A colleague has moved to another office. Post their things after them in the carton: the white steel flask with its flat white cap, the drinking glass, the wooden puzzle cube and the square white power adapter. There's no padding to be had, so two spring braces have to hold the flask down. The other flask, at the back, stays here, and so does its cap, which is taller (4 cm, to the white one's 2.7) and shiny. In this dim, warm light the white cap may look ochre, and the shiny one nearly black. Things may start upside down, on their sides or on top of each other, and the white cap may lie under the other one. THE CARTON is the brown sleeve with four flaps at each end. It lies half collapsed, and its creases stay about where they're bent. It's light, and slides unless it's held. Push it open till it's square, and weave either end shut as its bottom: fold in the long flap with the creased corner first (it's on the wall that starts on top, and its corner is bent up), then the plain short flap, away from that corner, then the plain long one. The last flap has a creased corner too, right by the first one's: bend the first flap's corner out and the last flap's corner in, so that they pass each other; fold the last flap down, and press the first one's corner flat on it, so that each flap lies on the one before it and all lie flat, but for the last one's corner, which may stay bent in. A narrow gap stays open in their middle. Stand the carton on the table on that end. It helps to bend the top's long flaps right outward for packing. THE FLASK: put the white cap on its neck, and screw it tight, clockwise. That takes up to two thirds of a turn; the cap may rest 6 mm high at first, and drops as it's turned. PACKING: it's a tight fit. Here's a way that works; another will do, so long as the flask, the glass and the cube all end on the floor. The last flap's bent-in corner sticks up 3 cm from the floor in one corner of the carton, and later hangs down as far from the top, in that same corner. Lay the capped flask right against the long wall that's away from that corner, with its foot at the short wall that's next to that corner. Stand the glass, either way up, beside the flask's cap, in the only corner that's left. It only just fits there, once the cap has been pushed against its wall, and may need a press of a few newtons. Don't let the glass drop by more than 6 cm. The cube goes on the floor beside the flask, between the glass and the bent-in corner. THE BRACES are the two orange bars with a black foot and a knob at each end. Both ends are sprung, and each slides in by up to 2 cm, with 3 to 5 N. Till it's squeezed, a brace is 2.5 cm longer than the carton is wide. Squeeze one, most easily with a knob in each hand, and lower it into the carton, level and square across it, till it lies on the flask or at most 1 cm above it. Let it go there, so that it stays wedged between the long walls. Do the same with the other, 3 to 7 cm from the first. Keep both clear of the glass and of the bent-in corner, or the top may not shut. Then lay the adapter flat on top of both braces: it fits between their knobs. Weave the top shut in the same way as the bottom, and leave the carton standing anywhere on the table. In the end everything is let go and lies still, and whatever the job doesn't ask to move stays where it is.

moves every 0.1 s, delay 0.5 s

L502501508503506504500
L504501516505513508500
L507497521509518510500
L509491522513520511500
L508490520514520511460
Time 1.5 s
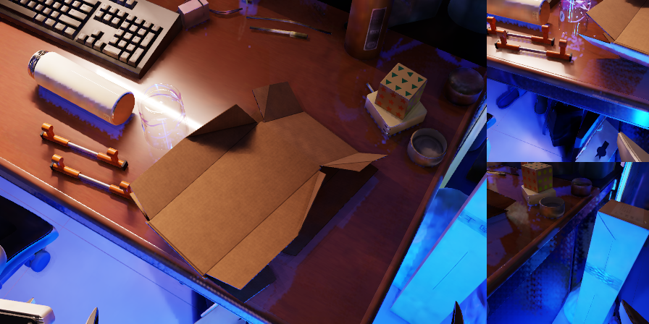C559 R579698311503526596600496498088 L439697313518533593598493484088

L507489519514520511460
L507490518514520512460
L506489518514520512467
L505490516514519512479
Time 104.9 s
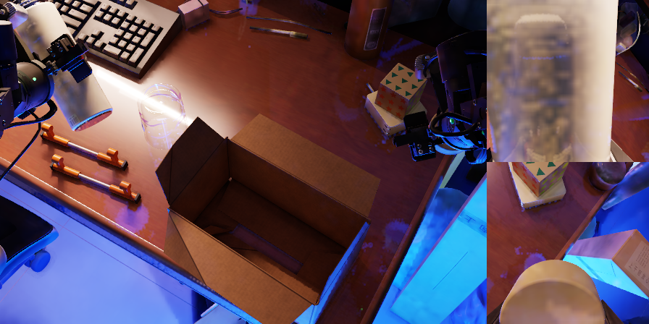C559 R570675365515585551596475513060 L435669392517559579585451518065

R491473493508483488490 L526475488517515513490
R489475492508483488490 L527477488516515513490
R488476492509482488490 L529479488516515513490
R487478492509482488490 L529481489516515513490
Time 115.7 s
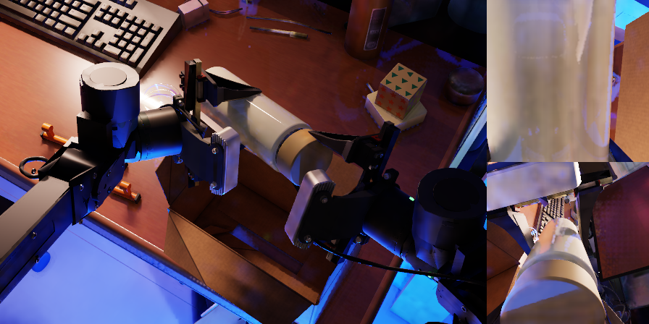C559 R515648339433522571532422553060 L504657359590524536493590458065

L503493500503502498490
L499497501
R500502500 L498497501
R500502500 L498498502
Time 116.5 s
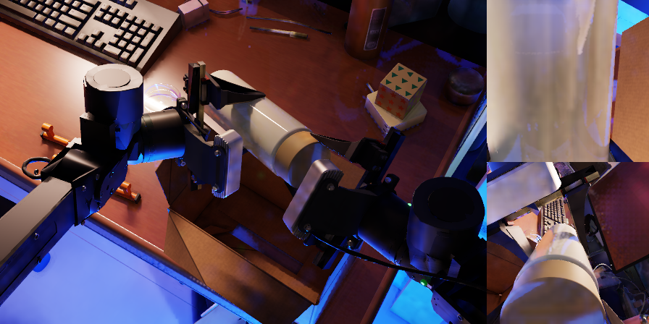C559 R515648338434520573544432559060 L505658358591525534492590456065

R503503503485509517490 L499498501
R502502503485509518490 L499498501
R502503502485509518490 L499498501
R502503502485509518490 L499498500
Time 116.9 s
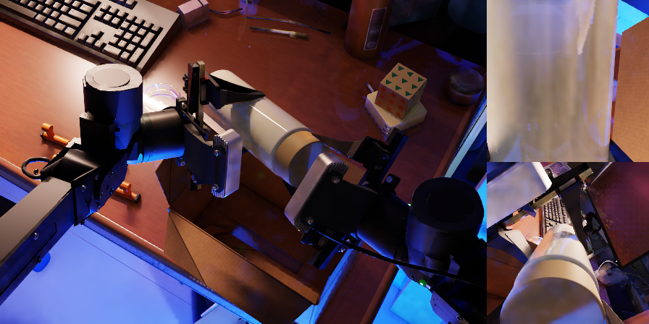C559 R514648339435519573552441562060 L505658358591525534492590456065

R502503502485509518490
R502503502485508517490 L499498500
R502503502485508517490 L499498500
R502503502484508518490 L499498500
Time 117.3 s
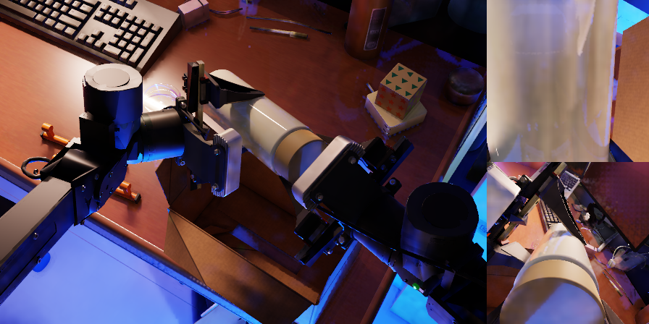C559 R514648339438518576568465564060 L505658358591525535493589456065

R502503501484509518490 L500498500
R502503501483509519490 L500498500
R502503501483508519490 L500497500
R501503501483508520490 L500497501
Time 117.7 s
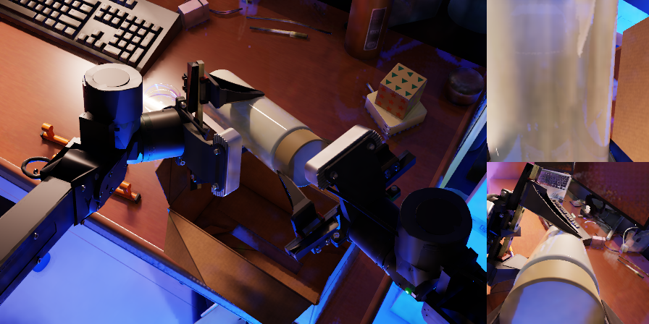C559 R514648339441518579579491561060 L505658358590525535493589456065

R501502501483508520490 L500497501
R500500500500500500490 L499496501
R500500500500500500490 L499496501503500500490
L499496501503500500490
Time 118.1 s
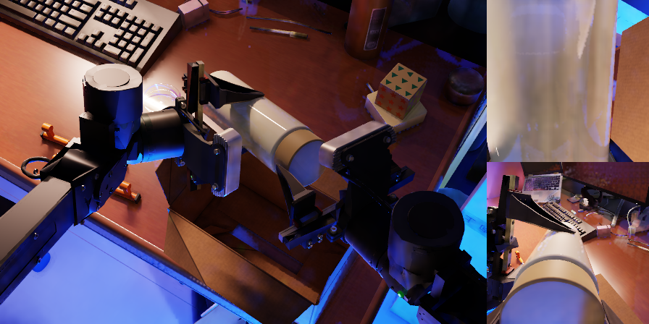C559 R514648338445519581583517553060 L505658358590525534493589455065

R500502500
R500502500
R500503500493502506490
R501504500488505512490
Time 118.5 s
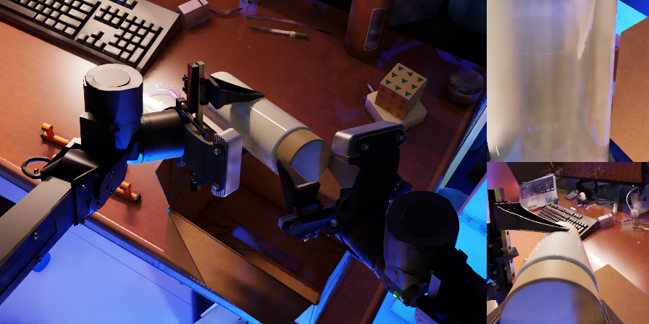C559 R514648339447520583583533545060 L505658358591525534493589455065

R501503500484507517490 L499498501
R500500500500500500490 L500496502
R500500500500500500490 L500493503505500499490
L500494503504499499490
R500503500 L499498502
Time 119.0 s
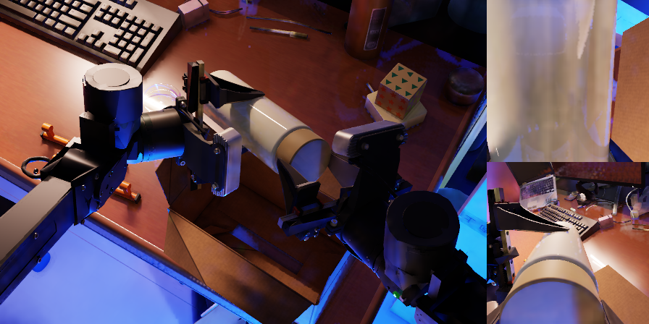C559 R514648338448520583583535544060 L505658358591525534493589455065

R500503500 L499498502
R500503500498500500520 L499498502
R500503500498500500520 L499497502
R511498490499500500517 L499498502
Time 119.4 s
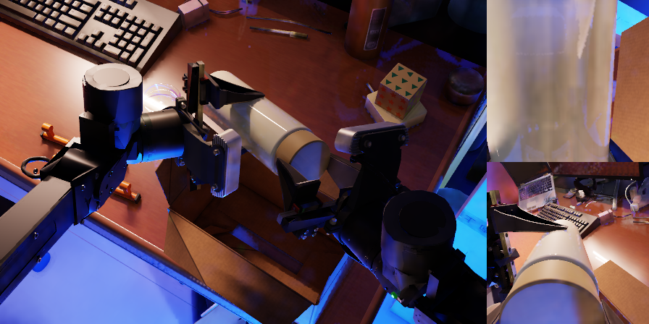C559 R514648338448522583582539541060 L505658358591525534492589455065

R521490480 L495503506499496501490
R528486475 L494506509498494502490
R518494484 L493506509498494502490
R521501500 L493506509497494502490
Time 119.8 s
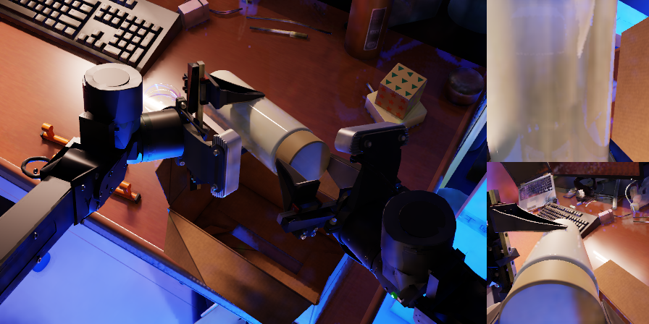C559 R514649338448522583582540541069 L506657357592524533492590457065

R528504512499500497500 L493507509497494502490
R536500515 L493507509497494502490
R522499508 L493507509497494502490
R517503511500496497509 L488517503498494507490
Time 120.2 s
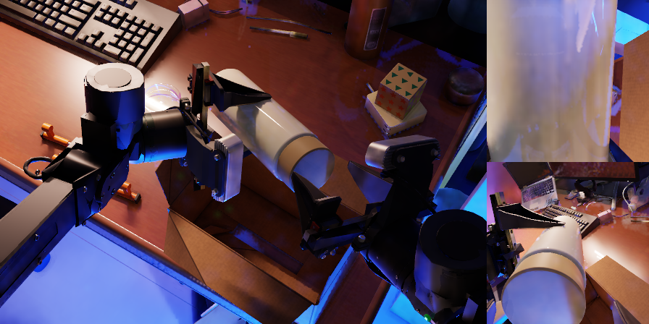C559 R520644331448520583581541541079 L507655356593522530492591459065

R520507518499495495509 L482527496499494512490
R525510523499496493505 L480534491499495514490
R518515523499495491500 L484530493497494515490
R513519525500494490500 L487524495495494515490
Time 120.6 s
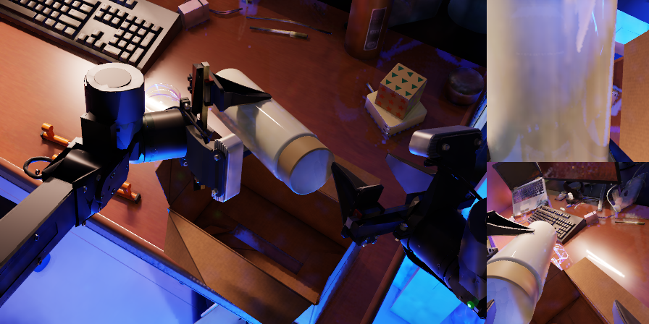C559 R532645335450523584583541538079 L507655356593522530492591460065

R512522526499493489500 L489519495495493516490
R508513517500495492500 L492514496496495512490
R508512517501494492500 L493512497495495512490
R510515521500493491500 L494512498494494513490
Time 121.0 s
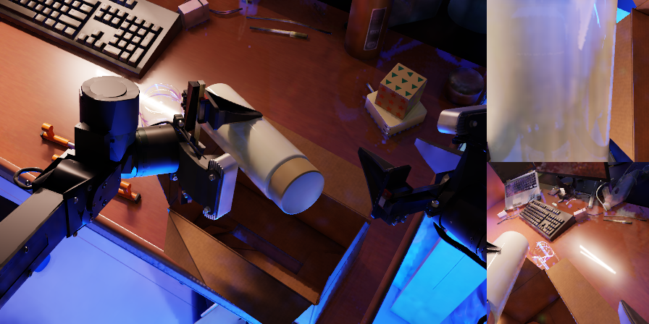C559 R540648343449527582584538540087 L503662352590531531483590461065

R514522527499493490500 L493513498493493514490
R508515517500495493500 L494514498493494511490
R508513517500494493500 L494515499493494511490
R510514521500493492500 L495515499492493513490
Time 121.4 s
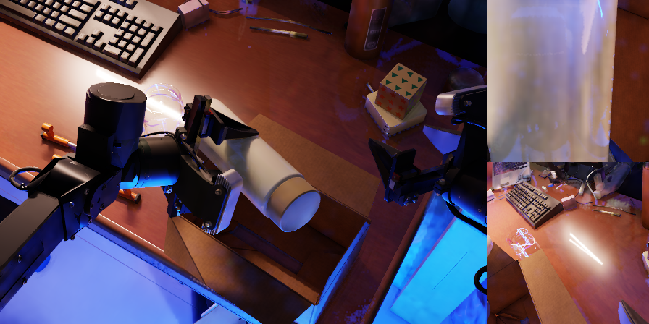C559 R545656351448535578585530543087 L501665349584544533471586458065

R514522526499493491500 L495515498491492515490
R509517516499494493500 L495514498493493512490
R508514516499493493500 L494515499492492511490
R510514521500492493500 L495515500491491512490
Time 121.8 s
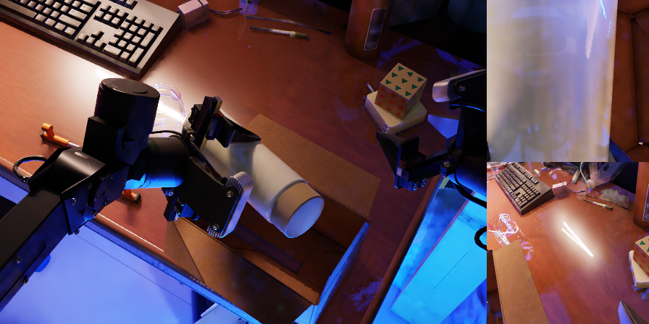C559 R549663359447541574585524548087 L501666347577554533463580453065

R514522525499492492500 L496515500491490514490
R510517515498494494500 L495515499493492512490
R508514515499493494500 L494516498493492512490
R509515520500491494500 L495516499492490512490
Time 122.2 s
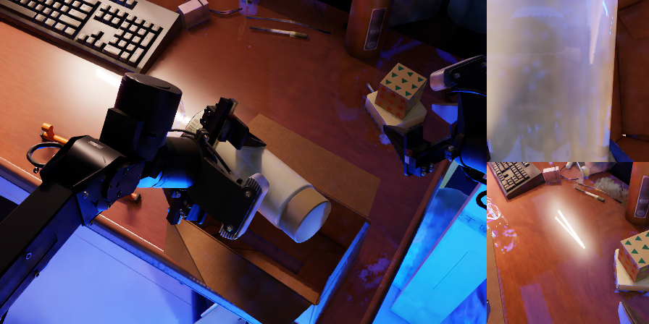C559 R554670368447548570584517552087 L502667346569565533456573448065

R513523525498491492500 L495517500491488514490
R510517515498493494500 L495516499493491511490
R509514514499493495500 L491514500495493508490
R510515520499491495500 L490510502497495506490
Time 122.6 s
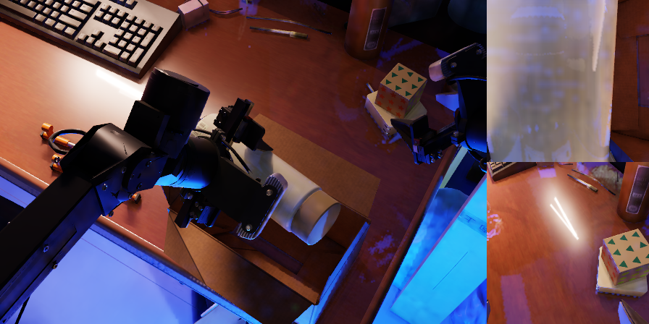C559 R559677376446554565581512557087 L503669345560573532452565441065

R512521523498491494500 L490509503498496505490
R509518513497493496500 L490509503498496505490
R507512509498493497500 L490510502498496505490
R505508510499493497500 L490510502498496505490
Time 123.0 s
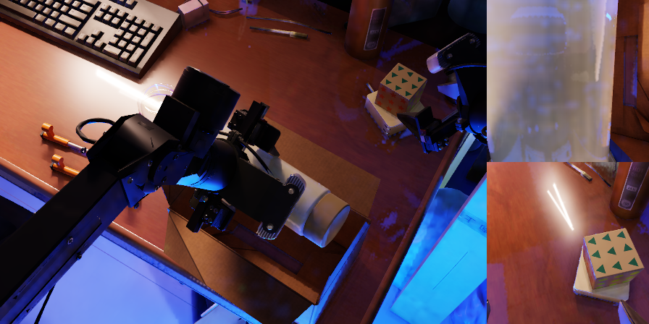C559 R563684385446559560577507563087 L505671343551580531450557435065

R505510509499494498500 L490510502498496505490
R505510506498495498500 L490510503498496505490
R504506504499496499500 L490510502498496505490
R503503503499496500500 L492508502499497504490
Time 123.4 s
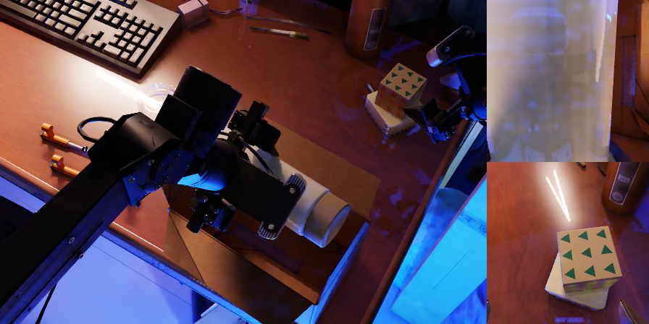C559 R568691393446564554573504569087 L505671344550581531450556434065

R502503502499496500500 L494506501499497503490
R501503501499496500500 L494506501499497503490
R501504501499496500500 L494505502499498502490
R502503502499497500500 L494505502499498502490
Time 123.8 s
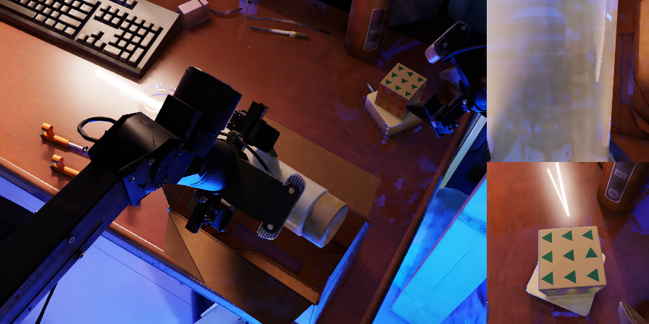C559 R570695398445567551569502572087 L504671344549582531450555433065

L495505501499498502490
R500500497 L496505501499498502490
R499498497 L496505501499498502490
R499497497 L496505501499498502490
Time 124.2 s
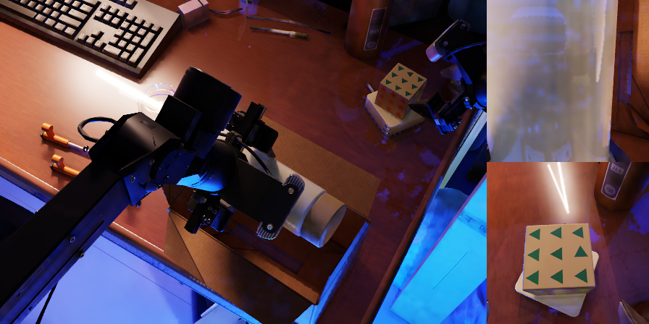C559 R571697400445568549567501574087 L504672344548582531450555433065

R499497497 L496504501
R499498497 L496504501
R499498497 L496504501
R499497497 L496504501
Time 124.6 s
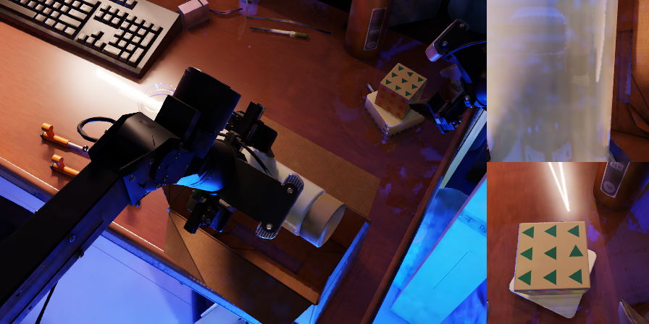C559 R572698401445569548566501575087 L504672344548582531450555432065

R499497497 L496504501
R499498497 L496504500
R499498497 L497503500
R499497497 L498502500
R499497497
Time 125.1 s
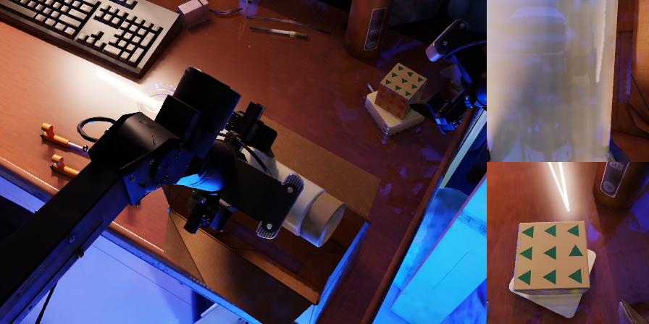C559 R572698401445569548566501575087 L504672344548582531451554432065

R499498497
R499498497
R499497497
R499497497
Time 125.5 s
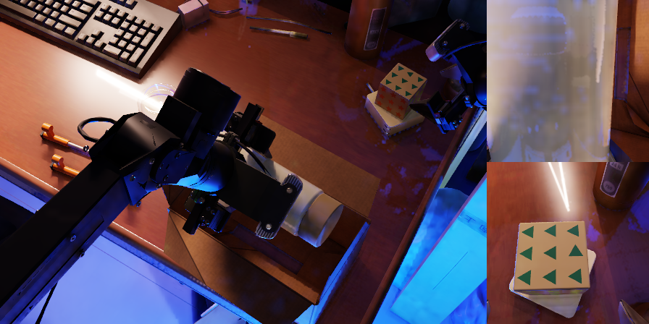C559 R572698401445569548566501575087 L503673344546583531451553431065

R499497497
R499497498
R499497497
R499498498
R499499498
R499498498
R500498498
R500498498
R499498498
R495497497499507500500 L504511499496498504490
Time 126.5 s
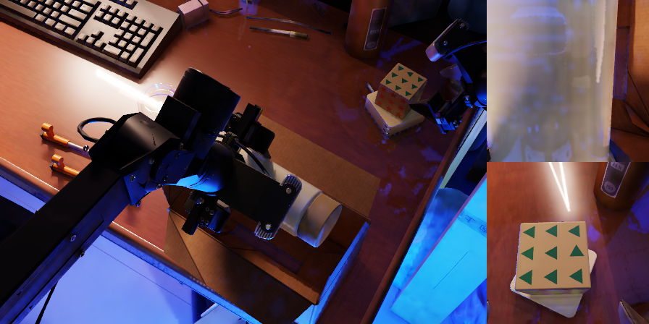C559 R572698401445569547566501575087 L503673344546583531451553431065

R492495497498515500500 L508523499493496509490
R490490500500520499500 L507532498490496511490
R490486502502522499500 L505534497489497510490
R494490502502523499500 L501531499489498508490
R495492502502524499500 L500531501489499507490
R496493502502524500500 L500532499489500507490
R496492502502524500500 L500532499488500507490
R496493501502524500500 L500531498488501507490
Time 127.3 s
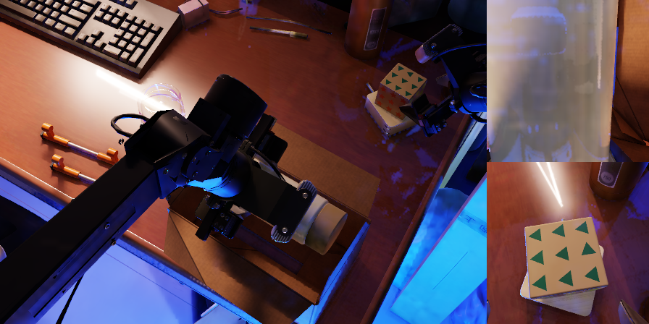C559 R568699398454571553578503563087 L505682344536590525448542425065

R496494501503524500500 L499531497488501507490
R497495501503524500500 L497525497490501505490
R498495502503524500500 L495519498492501503490
R499495501502525500500 L494512500495501502490
